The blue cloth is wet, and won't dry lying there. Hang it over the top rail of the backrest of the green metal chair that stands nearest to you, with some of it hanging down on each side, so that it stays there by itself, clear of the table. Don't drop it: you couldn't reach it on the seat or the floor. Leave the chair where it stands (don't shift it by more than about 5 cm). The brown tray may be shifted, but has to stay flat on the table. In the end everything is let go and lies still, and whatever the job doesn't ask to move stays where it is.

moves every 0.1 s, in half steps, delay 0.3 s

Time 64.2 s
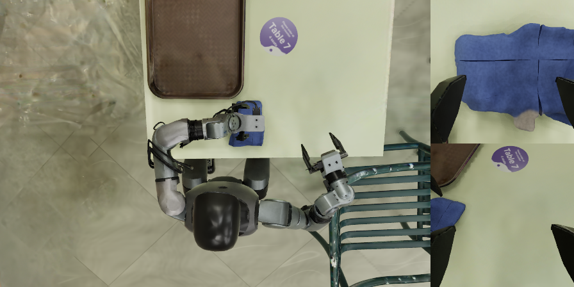C604 R564794179467557575593507536081e565791116 L517830186543589486497485401081e459776185

L505496514500500498500
L505496512
L505496512500500496500
L505496512
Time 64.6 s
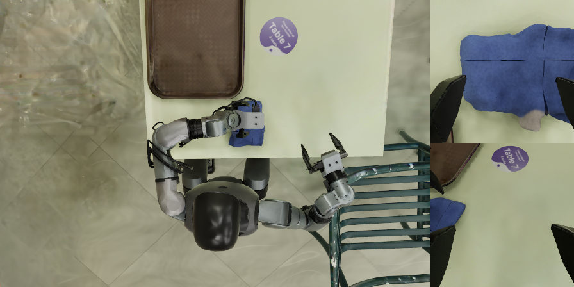C604 R564794179467557575593507536081e565791116 L517830188543589484497484401081e459775185

L505496514
L503498514500500498500
L505496514
L505496510
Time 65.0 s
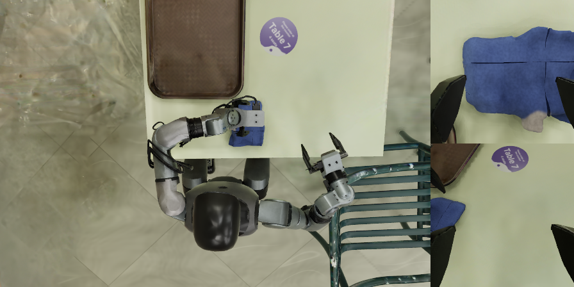C604 R564794179467557575593507536081e565791116 L517830189544588483497483402081e459775186

L505496506
L504496504
L504496504
L504496504
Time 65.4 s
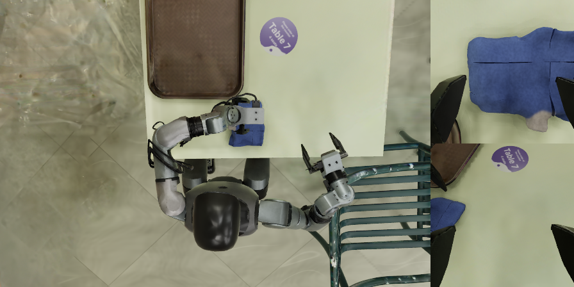C604 R564794179467557575593507536081e565791116 L517830190545588482497482402081e459775186

L504496504
L502498504
hold
hold
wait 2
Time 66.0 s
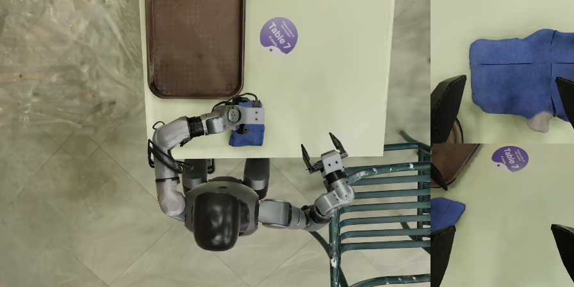C604 R564794179467557575593507536081e565791116 L518829190545588483497483402081e459775186

R496502502500498502500e500500502
R484504506497490508500e505498506
R467510511494480517500e509496513
R449514513490470525500e514494521
R433516515487460533500e517494527
R423514512484454540500e519490532
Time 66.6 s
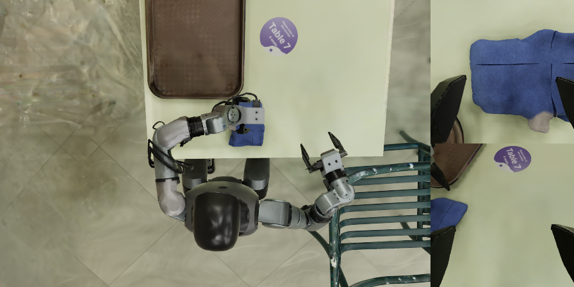C604 R562795180461557572591511540081e566791118 L518829190545588483497483402081e459775186

R416514504478452546500e522486536
R413510498473452551500e522484538
R419506494469454553500e522480542
R429500491467458553500e520478542
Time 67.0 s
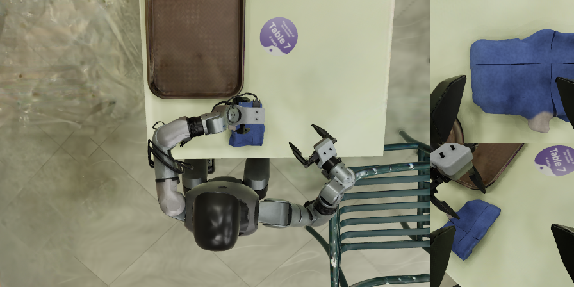C604 R552797183437552557576530557081e568790122 L518829190545588483497483402081e459775186

R441496490463466554500e518476540
R453492492461474552500e518474540
R470492499460484548500e516472539
R485492508462494542500e513470535
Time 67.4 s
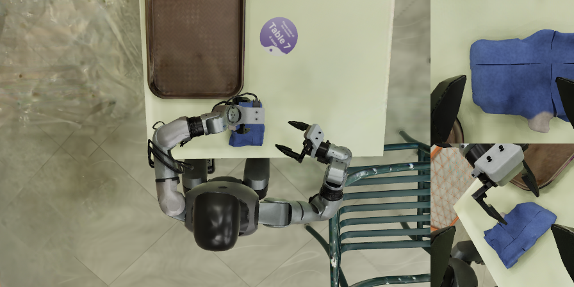C604 R538799182409534525542564564081e573786130 L518829190545588483497483402081e459775186

R499492514463504536500e511470531
R510494521467512529500e509470527
R521496526472518525500e508470523
R527498532478520518500e506472522
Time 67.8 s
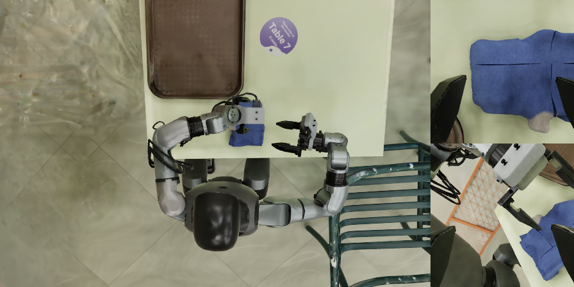C604 R534799183402516513520585548081e575780136 L518829190545588483497483402081e459774186

R531498531483522512500e504476518
R531496527487520509500e503480514
R526494524493518507500e503484508
R518492518496512504500e501488506
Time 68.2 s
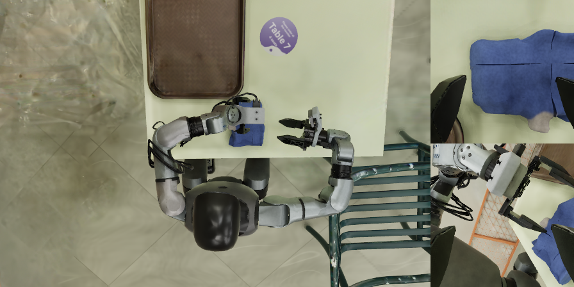C604 R539800187403509521516594531081e577776140 L518829190545588483497483402081e459774186

R509490511500506502500e500494504
R503490510
R501488508
R503488508
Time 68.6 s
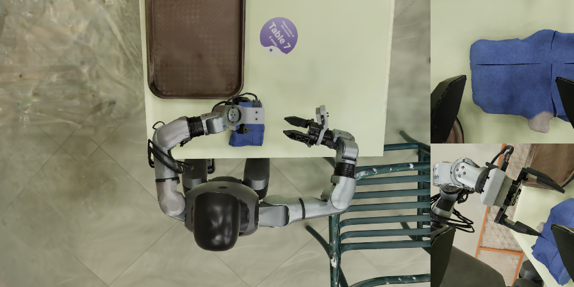C604 R542801189404509528516596524081e577774141 L518829190545588483497483402081e459774186

R501488508
R501490506
R500494504
hold
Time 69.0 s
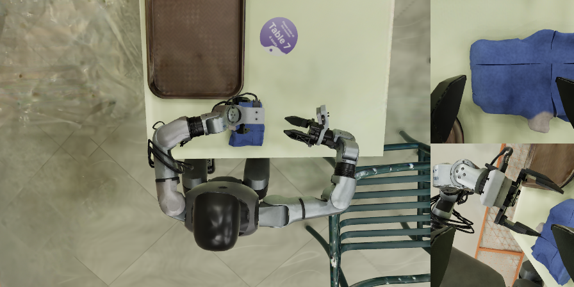C604 R542801189404509528516596525081e577774141 L518829190545588483497483402081e459775186

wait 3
L500502502
L500504504
L500504504500498498500
L498506504
L498506504
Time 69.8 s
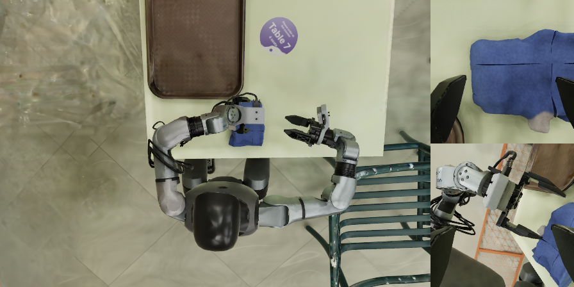C604 R542800190405508529515595526081e577774142 L518830191545588483497483402081e459775186

L497508506
L497508506498498502500
L496508504
L496508504
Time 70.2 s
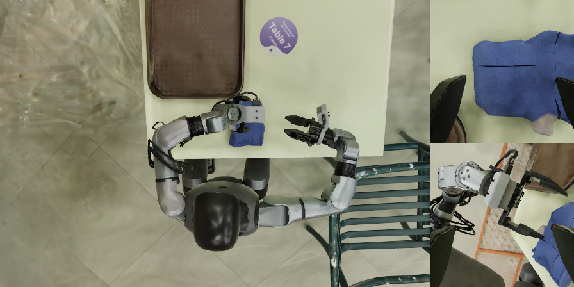C604 R542800190405508529516595526081e577774142 L518830192546587484497483401081e459775186

L498508504498498500500
L498508504
L498508504498498500493
L498508504498498500493
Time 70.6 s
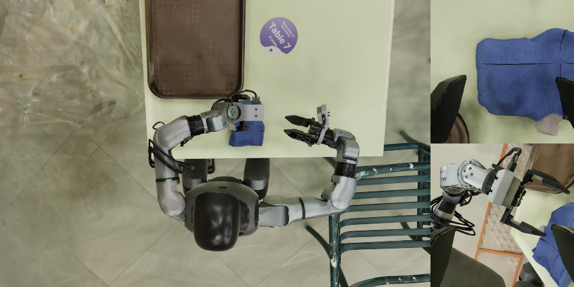C604 R542800190405508529516595526081e577774142 L518831193546588484498483402081e460775186

L498510502
L498510502
L498510502
L498508502496498500500
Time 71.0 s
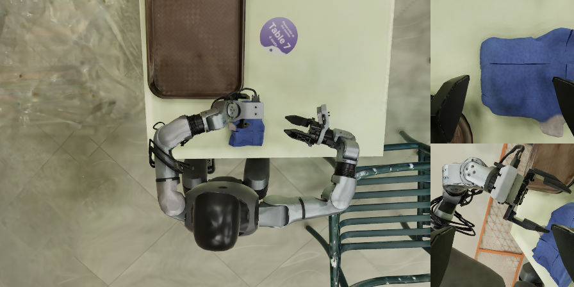C604 R542800190405508529516595526081e577774142 L518832194546587484499482402075e460775186

L498508502
L496510502
L496510502
L496510504
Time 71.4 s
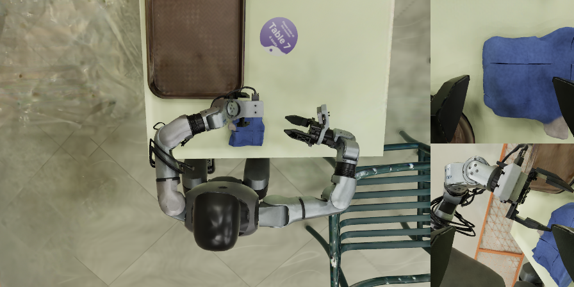C604 R542800190405508529516595526081e577774142 L518833195546587483500481402075e460776185

L498508502
L498510500
L498510498
L498512500
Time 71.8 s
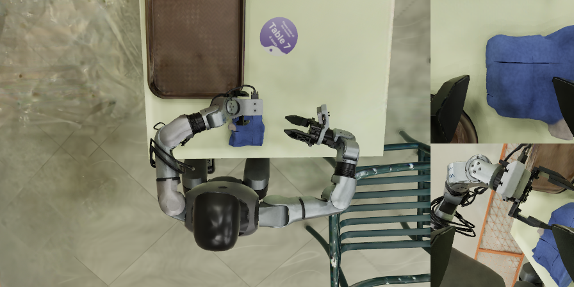C604 R542800190405508529516595526081e577774142 L517834196546587483500481402075e461776185

L500512500
L500512498
L498510498
L498508498
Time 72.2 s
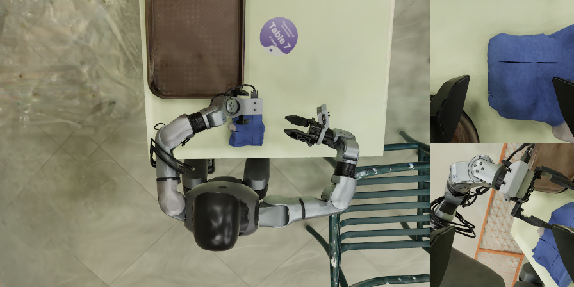C604 R542800190405508529516595526081e577774142 L517835196546587483500481402075e461777185

L498510498
L498512496
L498512496
L498510498
